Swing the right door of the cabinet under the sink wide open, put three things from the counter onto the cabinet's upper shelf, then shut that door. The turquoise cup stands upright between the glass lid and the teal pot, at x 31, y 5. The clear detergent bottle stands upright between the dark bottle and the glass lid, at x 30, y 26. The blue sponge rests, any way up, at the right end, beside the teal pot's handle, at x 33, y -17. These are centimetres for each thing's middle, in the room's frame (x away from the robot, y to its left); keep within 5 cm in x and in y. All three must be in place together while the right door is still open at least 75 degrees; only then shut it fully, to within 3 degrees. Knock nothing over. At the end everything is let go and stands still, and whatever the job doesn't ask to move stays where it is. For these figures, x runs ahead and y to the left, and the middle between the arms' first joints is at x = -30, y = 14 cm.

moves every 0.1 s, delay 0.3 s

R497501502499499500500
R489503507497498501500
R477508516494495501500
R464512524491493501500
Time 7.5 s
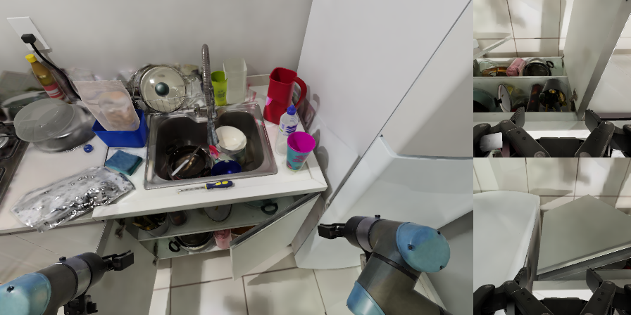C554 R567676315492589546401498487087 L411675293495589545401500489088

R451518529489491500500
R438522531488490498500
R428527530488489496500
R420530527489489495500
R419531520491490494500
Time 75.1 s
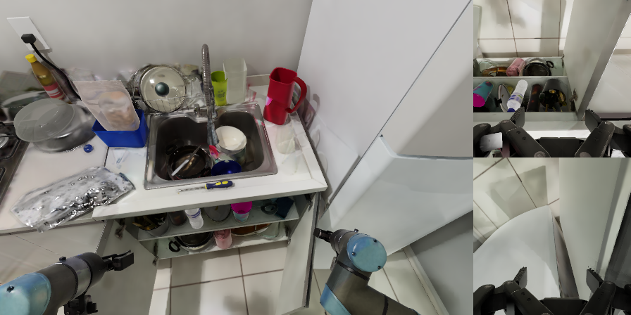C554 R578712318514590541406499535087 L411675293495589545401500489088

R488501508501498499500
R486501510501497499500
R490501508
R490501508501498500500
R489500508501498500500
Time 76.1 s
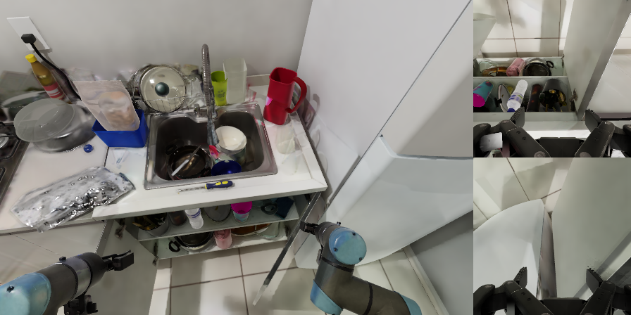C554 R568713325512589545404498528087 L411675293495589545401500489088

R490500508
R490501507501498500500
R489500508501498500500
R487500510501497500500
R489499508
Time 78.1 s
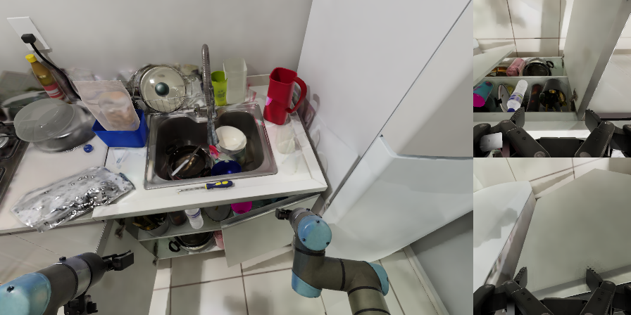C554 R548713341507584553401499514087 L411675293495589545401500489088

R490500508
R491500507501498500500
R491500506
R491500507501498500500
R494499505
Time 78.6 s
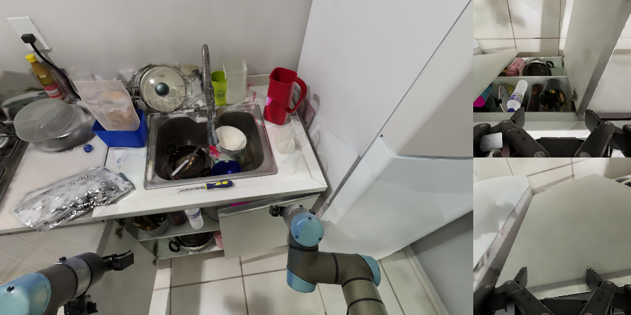C554 R543713345506583555401500511087 L411675293495589545401500489088

R495500504501498500500
R494500504
R494500504
R495500503
R497500503501499499500
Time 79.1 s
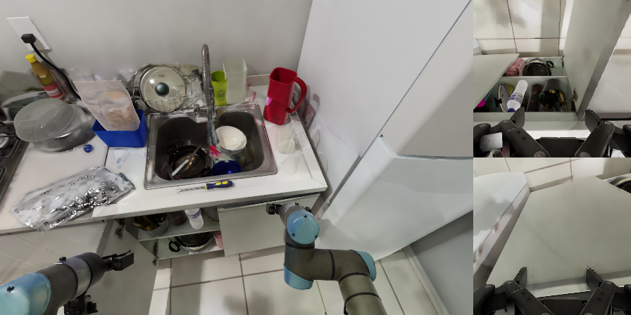C554 R540713347504582556400500508087 L411675293495589545401500489088

R497501502
hold
R500496495
R502492491
R502489487
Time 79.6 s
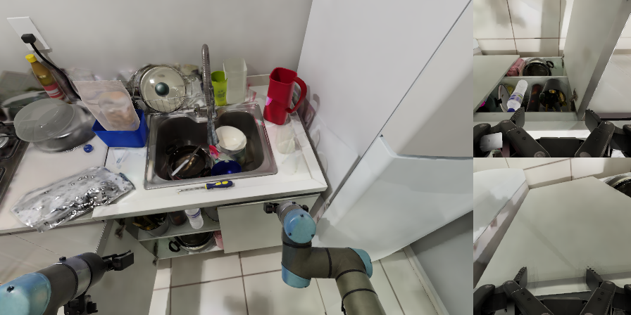C554 R538713348504582557400500507087 L411675293495589545401500489088

R502491489
R501495494
R501498498
hold
hold
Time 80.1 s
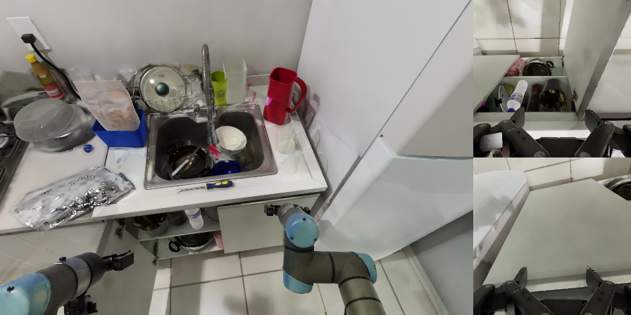C554 R538710345504582557400500507087 L411675293495589545401500489088

R502496490
R506489470
R508483451
R507485454
R503493475
R501499493
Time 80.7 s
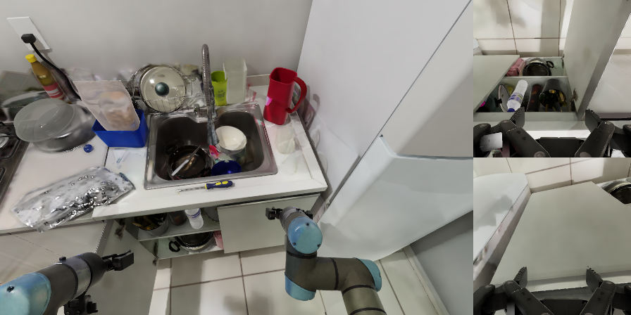C554 R540707339504582557400500507087 L411675293495589545401500489088

hold
hold
hold
hold
hold
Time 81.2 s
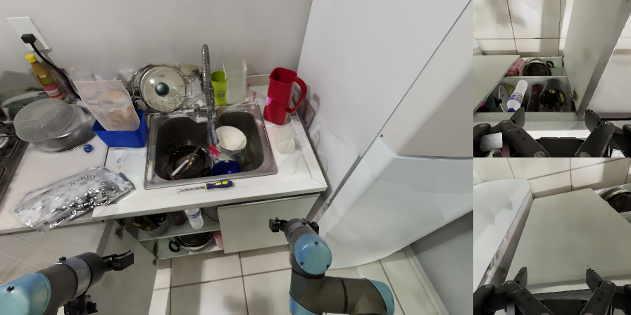C554 R541704330504582557400500507087 L411675293495589545401500489088

hold
hold
hold
hold
hold
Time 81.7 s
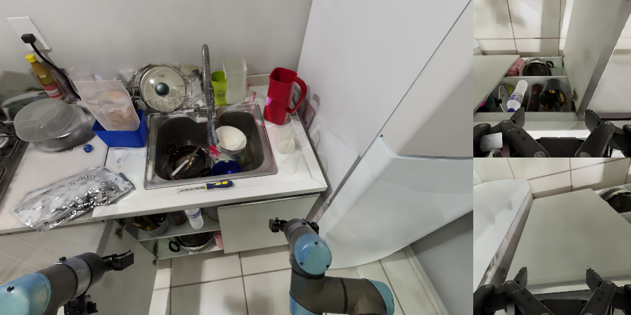C554 R541704330504582557400500507087 L411675293495589545401500489088

hold
hold
hold
hold
hold
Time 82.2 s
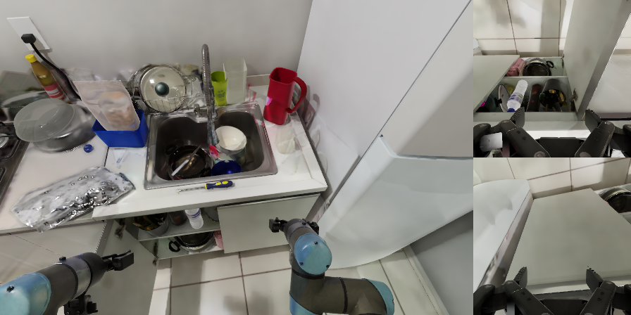C554 R541704330504582557400500507087 L411675293495589545401500489088

done
